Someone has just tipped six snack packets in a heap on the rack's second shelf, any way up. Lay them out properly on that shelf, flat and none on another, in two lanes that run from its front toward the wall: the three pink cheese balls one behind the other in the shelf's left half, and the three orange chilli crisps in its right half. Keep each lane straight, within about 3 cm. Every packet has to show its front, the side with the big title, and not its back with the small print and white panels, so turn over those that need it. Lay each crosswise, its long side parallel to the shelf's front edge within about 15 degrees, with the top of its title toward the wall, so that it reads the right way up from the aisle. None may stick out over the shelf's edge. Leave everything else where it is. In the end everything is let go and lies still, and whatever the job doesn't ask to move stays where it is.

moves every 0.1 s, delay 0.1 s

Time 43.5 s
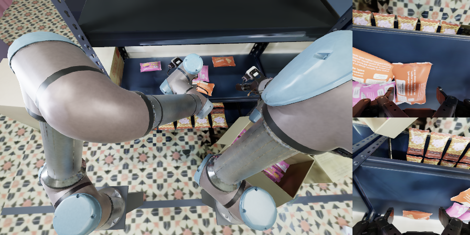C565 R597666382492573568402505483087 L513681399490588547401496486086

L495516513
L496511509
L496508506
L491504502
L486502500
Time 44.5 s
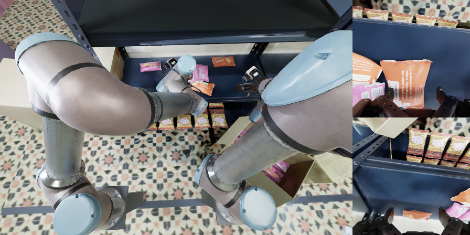C565 R597666382492573568402505483087 L506686402489588547401495485086

L497486493
L505481482
L511479470
L514481467
L513483467
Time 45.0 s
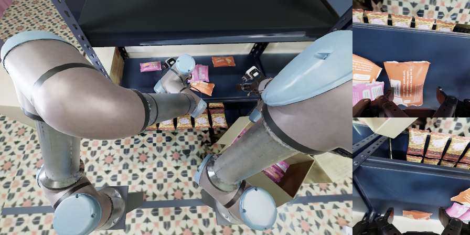C565 R597666382492573568402505483087 L505682398489588547401495486086

L510488476
L506492484
L503495491
L501497496
L500498498
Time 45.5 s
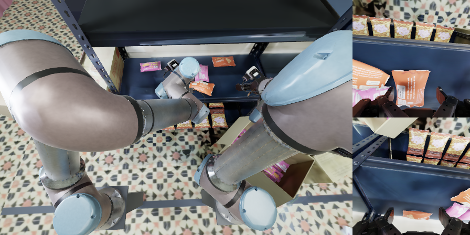C565 R597666382492573568402505483087 L508679392489588547401495486086

L500498499
hold
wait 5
L502504502501500498500
L504507503502501495500
L506514507503501493500
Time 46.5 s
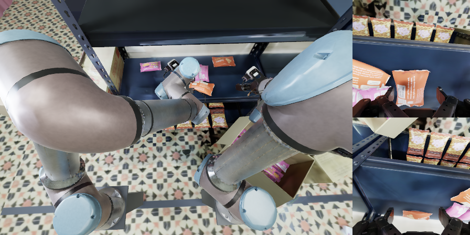C565 R597666382492573568402505483087 L508678391490588547401496485086

L506521509503502492500
L504525512502501493500
L502527513501501495500
L501525513
L500523512
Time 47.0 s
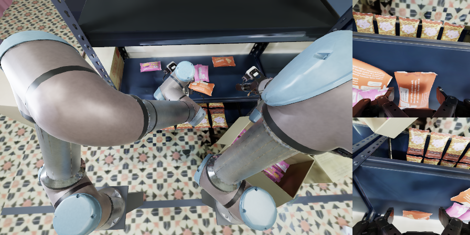C565 R597666382492573568402505483087 L510684394496587549401503487086

L500518510
L500514507
L500509505500500500460
L500506503500500500460
L501504502500500500460
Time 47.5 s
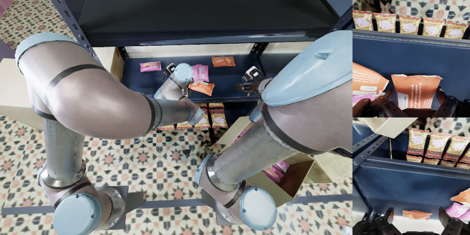C565 R597666382492573568402505483087 L510689397497587549401504487086

L501503502
L500503501500500500460
L500502501500500500460
L500501500500500500460
hold
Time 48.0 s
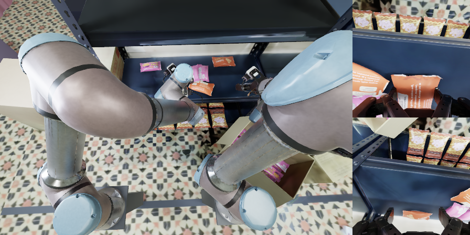C565 R597666382492573568402505483087 L510689397497587549401504487075

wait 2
R488502503497500508500 L500490495
R475504506494500515500 L500478491
R447507512486501532500 L502468489506493487490
R422510517478501545500 L505460488513487472490
R401509521470503555500 L507462491517480457490
R388507524462504560500 L508464492519476446490
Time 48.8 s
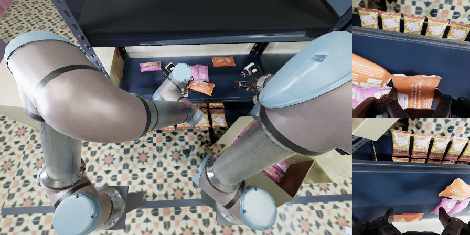C565 R587667384476576561403482484087 L510684395502585553402514483075

R380499524455505560500 L508467494516475439490
R377490525450505558500 L507469495513475435490
R378481524445503553500 L507472495509478432490
R380474524442501549500 L507473495505480430490
R393475520447498541500 L507473494501484429490
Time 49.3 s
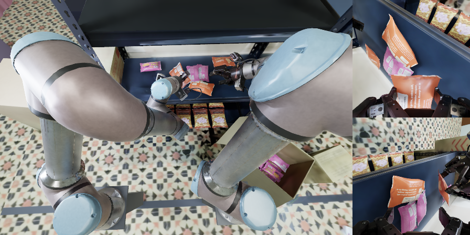C565 R552667392432568528432428510087 L513674394533563571436570468075

R405477517452496534500 L507473494499488428490
R426487511466496523500 L506474494496493428490
R444496507478497514500 L506474494494498429490
R463501503487498508500 L505477494494502435490
R478503501493499504500 L504479494494506442490
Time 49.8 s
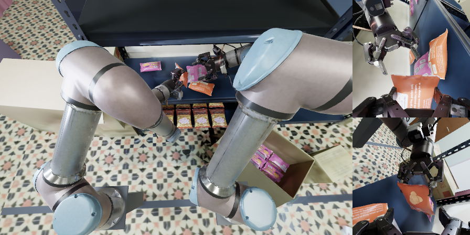C565 R526661396413549500456421542087 L516667393559528576505592462075

R488503500497499502500 L503484494495506455490
R494503500 L502488495496506466490
R496502500 L501493496497505478490
R497502500 L501496498498503487490
R498501500 L501498499499502493490
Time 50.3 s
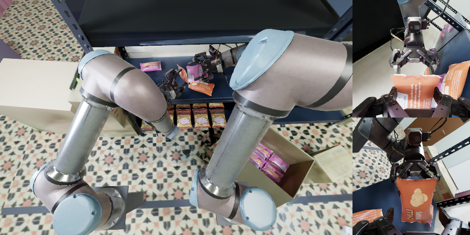C565 R522662397412547497457422545087 L517662392569502572543579457075

L501498499500501496490
hold
hold
hold
hold
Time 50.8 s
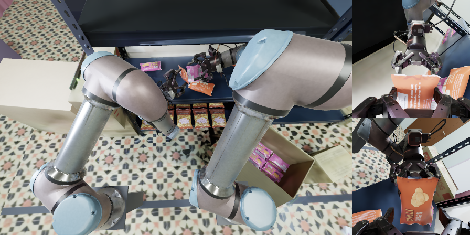C565 R521662397411546497458422545087 L517662392570498571546577456075

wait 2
R498502503
R494504505500501501500
R488507507
R482510507501501502500
R478512506
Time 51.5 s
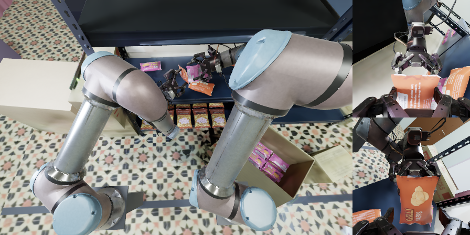C565 R520663398411546498458421545087 L517662392570498571547577456075

R476513503
R477513501
R479511500
R483509500
R487507499
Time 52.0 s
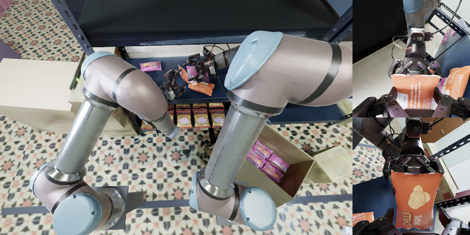C565 R514666399411545499459420545087 L517662392570499571546577456075

R491505499500500500460
R494504499500500500460
R496502499500500500460
R498502499
R498501500499500500460
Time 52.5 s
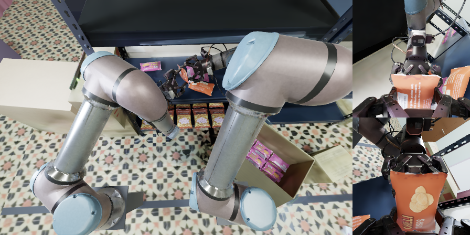C565 R512667399411545499459420544074 L517662392570498572547577456075

R498501499499500500460
R498501499499500500460
hold
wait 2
L500501499500501501514
L500501499500501501513
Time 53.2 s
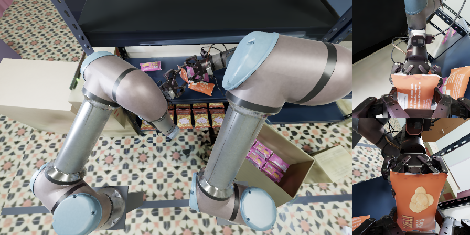C565 R511667399411545499459421545074 L517662392570498572547577456075

L500501498500501501513
L499501498500500500513
L491501490500500500512
L483500483
R504500499507497498490 L459502469490498506500
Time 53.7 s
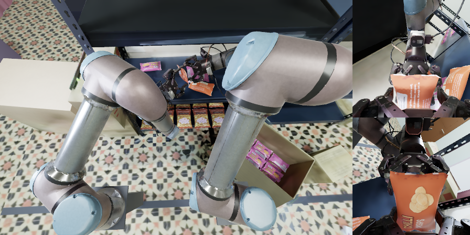C565 R511667399411545498459421545074 L516662391570499571546577456088

R509500499515494496490 L438504458481496512500
R518499497530487492490 L419507453468492520500
R527497497544482488490 L406510450458489526500
R535497496554476484490 L404511452455487528500
R539497496559472482490 L405512454454486529500
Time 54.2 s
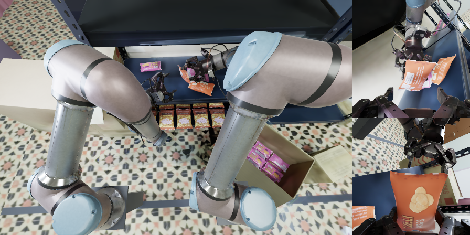C565 R514668398413550500452416524074 L499662381565525572538571441088

R546499499561468480490 L416511458460487526500
R552500501561465478490 L427510463465488523500
R562503507560462476490 L445508471474491517500
R570506511559460475490 L459506478481493513500
R581510518557458473490 L474504486488495508500
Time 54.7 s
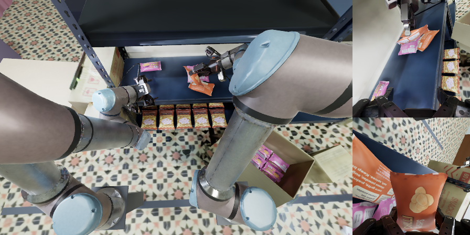C565 R526668398422563508439430462074 L477665370545564562531554422088

R590513523555456472490 L484503492493497505500
R598516529552455471490 L491502495496498503500
R605518533550454470490 L495502498
R607523535546454470490 L497501499
R607524536543454470490
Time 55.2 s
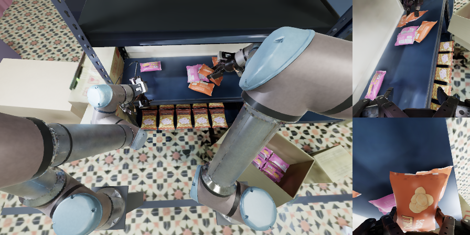C565 R554673405438576518461490408074 L470666367538573557531548418088

R589529533534461474490
R572533529527469479490
R548531522517479486490
R529529517510487491490
R516521511506493495514
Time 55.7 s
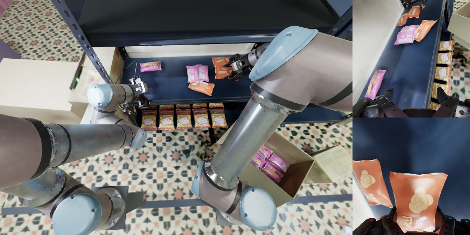C565 R578681414449583524498527404074 L470666367538574556531547418088

R508514506503497497512
R505507503502499499512
R503503502501500499512
R502501501500500500508
hold
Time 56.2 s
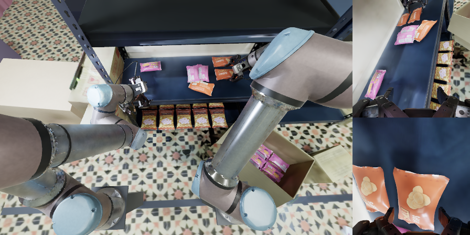C565 R581686416451584525505531405086 L470666367538573557531547418088

hold
hold
hold
hold
hold
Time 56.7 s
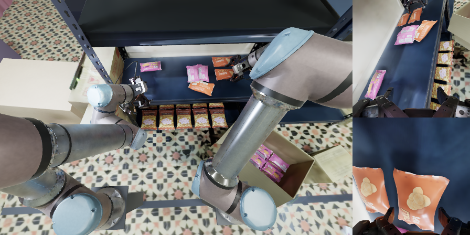C565 R581686416451584525505531405086 L470666367538573557531547418088

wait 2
R501488497
R502477493
R488471489512492491500
R473468485524484481500
R457475483533475471500
R444481483539469463500
R438487483539465457500
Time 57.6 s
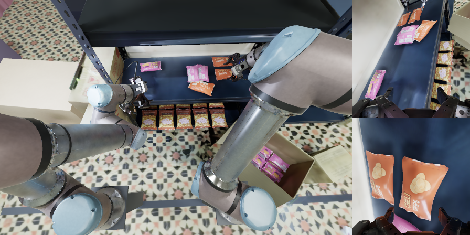C565 R578680414456585531515540410086 L470666367538573556531547418088

R434490482537463452500
R432491482533462449500
R431492482530461446500
R430492481524460444500
R430492481520460442500
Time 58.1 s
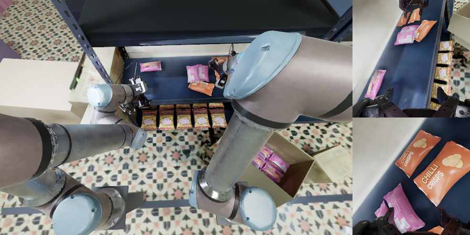C565 R558677408484583553572547448086 L470666367538573556531547418088

R430492481514461441500
R430494481510462440500
R436496483505466445500
R443497485502469450500
R458501491500477463500
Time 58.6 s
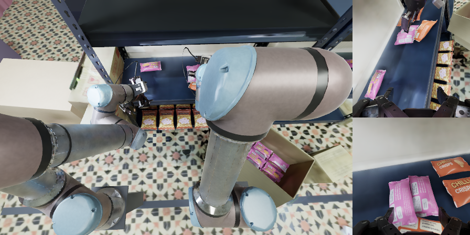C565 R537676403509576564599498488086 L470666367538573556531547418088

R472505499500484474500
R483505501500491484500
R491505502500495492500
R495503502500497496500
R497501501
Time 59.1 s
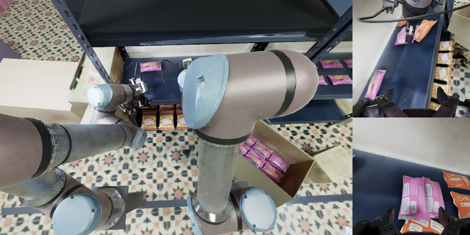C565 R529676402518573566596472504086 L470666367538573556531547418088

R498500500
hold
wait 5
R501508505499503497500
R503515511498505495500
R505520516497505494500
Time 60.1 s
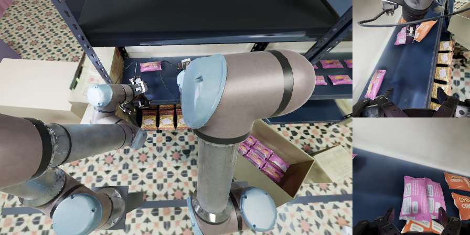C565 R529677403519572566595470505086 L470666367538573556531547418088

R506523520497505495500
R506522519498503496500
R506519517499502498500
R505514513
R504510509
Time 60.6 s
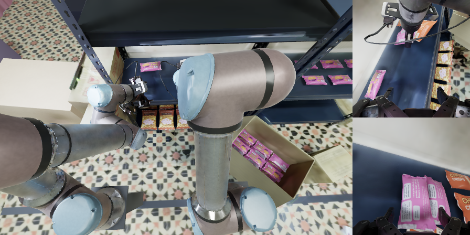C565 R530683407525573564594466502086 L470666367538573556531547418088

R504506507500501500460
R503504505500501500460
R503502503500500500460
R503502502
R502501501500500500460
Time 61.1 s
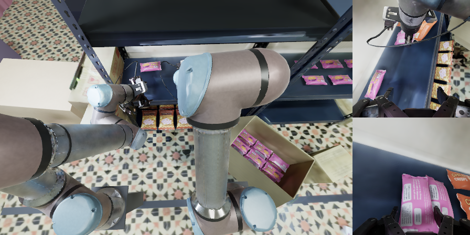C565 R530685409525573564594465502066 L470666367538573556531547418088

R502501501500500500460
R502500501500500500460
R501500501500501500460
hold
hold
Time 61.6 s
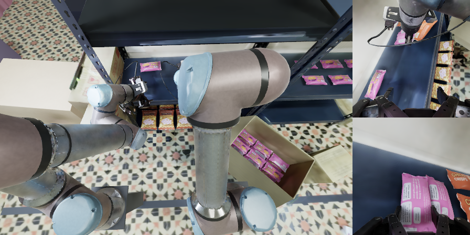C565 R531685409525573564594465502060 L470666367538573556531547418088

hold
hold
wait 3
R498489494 L511500503502502498500
R497478489 L521500506504504496500
R491469482501502516490 L544499512508507492500
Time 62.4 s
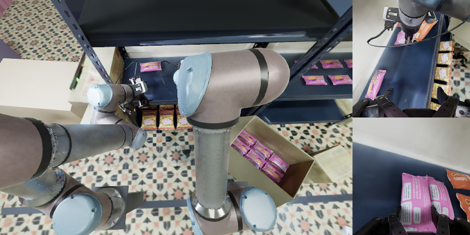C565 R531685409526573563594465501060 L470666367538573557531548418088

R486462477502505533490 L563498518511510488500
R481465475500508550490 L578497524516513484500
R480468475497511561490 L587497528519515481500
R478471475491513566490 L576496534525519477500
R478473475485513569490 L563496538530521473500
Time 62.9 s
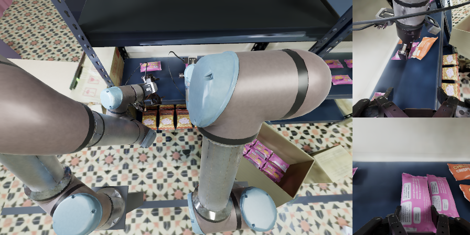C565 R527677404507577563600493497060 L486665372551562560529553420088

R478473476478513568490 L543497538530520474500
R478473476472512567490 L527499537528518476500
R479473476466509565490 L518502529520512483500
R479473477461507562490 L515504523513508490500
R482473479458504557490 L510504515507504495500
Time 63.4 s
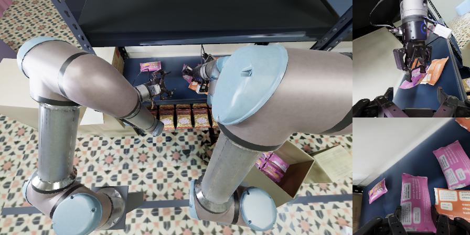C565 R519670396454576545576561476060 L503663385575526560531567433088

R483473481456501552490 L507504509504502498500
R487476485460499542490 L504503505
R490480488465498535490 L502502502
R493484492474498525490 L501502501
R496488494481498518490
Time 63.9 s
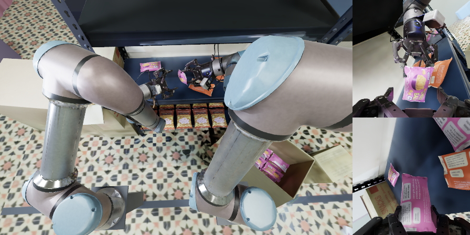C565 R514664390419557516541573445060 L505664387578521560531570435088

R498492497488499511490
R500495499493499506490
R501498500496500503490
hold
hold
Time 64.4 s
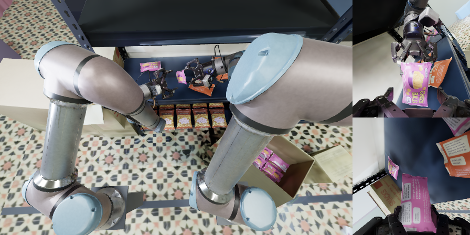C565 R512662388413549508533569436060 L505664388578521560531570435088

hold
hold
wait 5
L506503506499501501500
L513507512499503502500
L519509517499503502500
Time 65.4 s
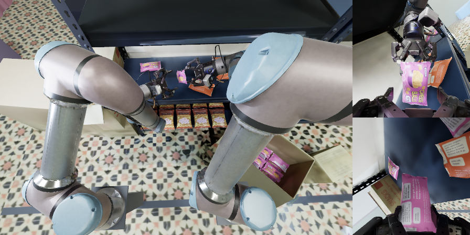C565 R513661389413548508533569436060 L505665388578521559531570435088

L524511519499503502500
L522510517
L520509515
L515506512
L511505509
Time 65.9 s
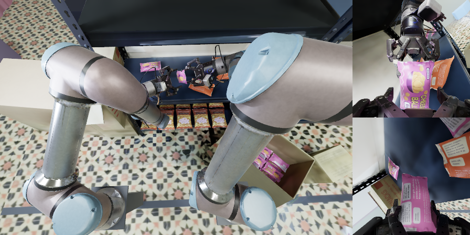C565 R513662389413548508533569436060 L511667393579523557528570434088

L507504506500500500460
L505503504500500500460
L503502502500500500460
L502502502
L501502501500500500460
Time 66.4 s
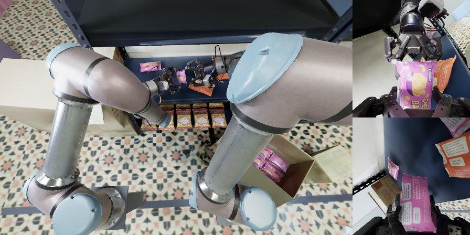C565 R513662389413548508533569436060 L514668394579523557528570434075

L501501501500499500460
L500501501500499500460
L500501501500499500460
hold
hold
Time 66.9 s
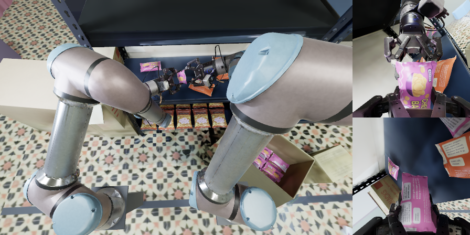C565 R513662389413549508533569436060 L514668394579523557528570434061

hold
R500499500500500500528
R500499500500500500528
R501499500500500500528
R501498500500500500528
